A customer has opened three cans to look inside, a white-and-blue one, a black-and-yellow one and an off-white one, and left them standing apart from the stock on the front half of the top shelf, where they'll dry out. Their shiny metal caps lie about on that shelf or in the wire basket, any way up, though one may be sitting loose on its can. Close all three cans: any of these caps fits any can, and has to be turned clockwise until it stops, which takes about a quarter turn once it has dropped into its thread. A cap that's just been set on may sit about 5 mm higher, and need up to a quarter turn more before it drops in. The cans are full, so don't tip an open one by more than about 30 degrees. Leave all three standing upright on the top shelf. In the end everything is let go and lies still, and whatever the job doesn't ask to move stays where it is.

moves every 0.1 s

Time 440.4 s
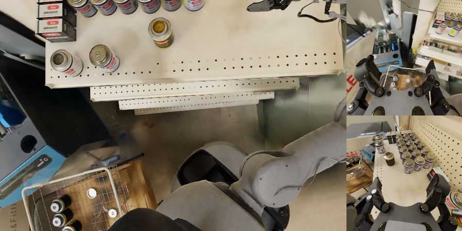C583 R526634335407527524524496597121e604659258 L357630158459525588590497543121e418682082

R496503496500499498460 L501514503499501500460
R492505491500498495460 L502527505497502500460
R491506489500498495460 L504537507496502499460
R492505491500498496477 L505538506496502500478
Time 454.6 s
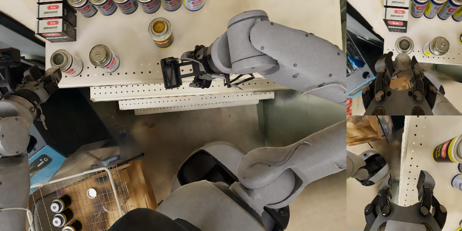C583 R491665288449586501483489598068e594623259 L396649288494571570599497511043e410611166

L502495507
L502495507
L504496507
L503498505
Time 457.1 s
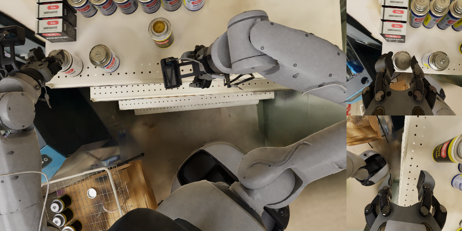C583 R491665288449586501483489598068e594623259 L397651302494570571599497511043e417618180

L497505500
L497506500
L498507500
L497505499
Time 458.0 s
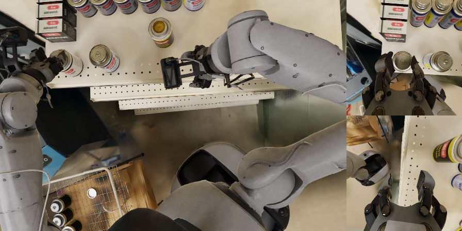C583 R491665288449586501483489598068e594623259 L396653302494570571599497511043e417619180

hold
hold
hold
L499500500500499500540
L499500500500499500540
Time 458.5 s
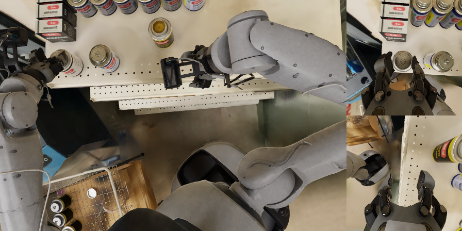C583 R491665288449586501483489598068e594623259 L396653302493571570599498512057e417619180

L500500500501500500540
L500499500501500500528
L499499500500500501513
L499498500500500501506
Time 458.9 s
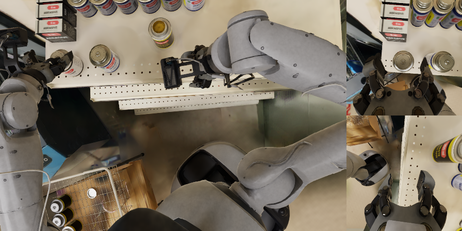C583 R491665288449586501483489598068e594623259 L396653302493570571599498512094e416618180

hold
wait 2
L500503500505500500500
L500506499509500501500
L500512496513500501500
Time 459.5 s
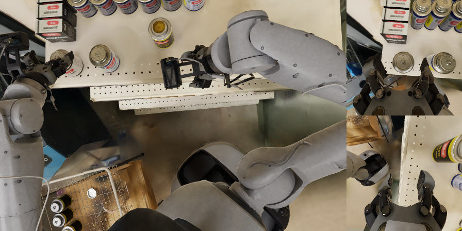C583 R491665288449586501483489598068e594623259 L396654302492563577599498512094e412618175

L502513496516500501500
L502516495517501501500
L502518496517501501500
L501520498517500501500
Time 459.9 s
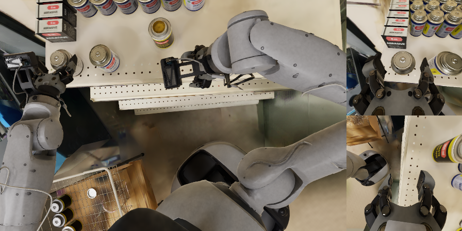C583 R491665288449586501483489598068e594623259 L396658301490540591599499511094e403621166

L501519500517500501500
L502518501515500500500
L500517501512500500500
L500514502510500500500
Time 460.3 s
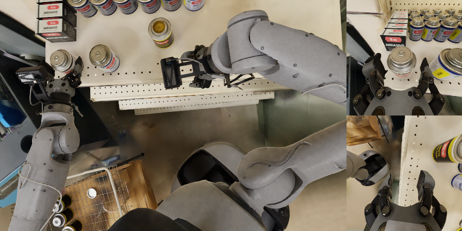C583 R491665288449586501483489598068e594623259 L397663302490519598599498510094e399628164

L499510501506500500500
L500508501504500500500
L500505501506500501500
L499507501507500500500
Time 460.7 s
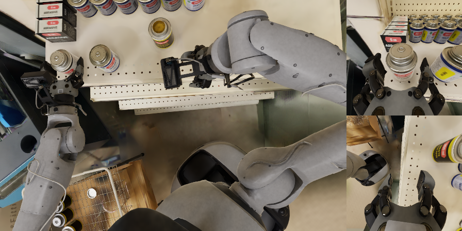C583 R491665288449586501483489598068e594623259 L397664302490510599599498510094e398633165

L500509501506500500500
L499509502506499500500
L500506502504499500500
L500505501
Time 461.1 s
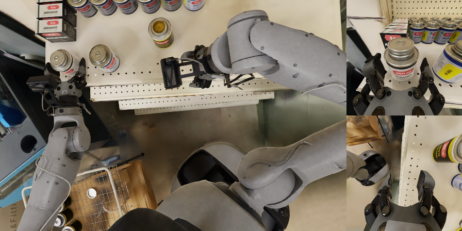C583 R491665288449586501483489598068e594623259 L396667303490504599599498510094e397637166

hold
hold
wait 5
L500499500500500500460
L500499500500500500460
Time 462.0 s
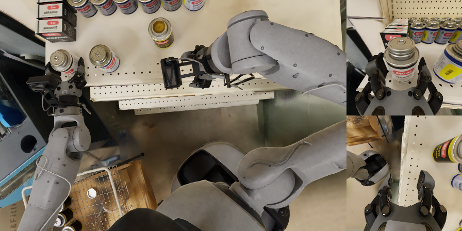C583 R491665288449586501483489598068e594623259 L396667303489503599599498511075e397637166

L500500500500500500460
L501500500500500500460
L501500500500500500460
L500500500500501500460
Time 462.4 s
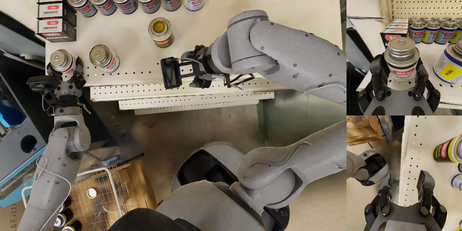C583 R491665288449586501483489598068e594623259 L396667303490503599599498511067e397637165

R494502494501497498500 L503488492
R488503488502495496500 L504477483
R485505484503494495500 L510474475502500501490
R485506485503494495500 L515478472503501501490
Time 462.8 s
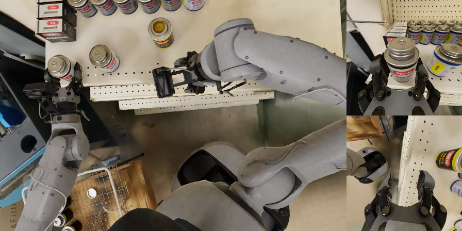C583 R487666284453588501477487596068e590619259 L399662296490503599599498510067e395633159

R486506485503494495500 L521484470502502501490
R491504491502496497500 L513488481
R490504490503495497500 L515493481502501501490
R486505487503494496500 L519498476502502502490
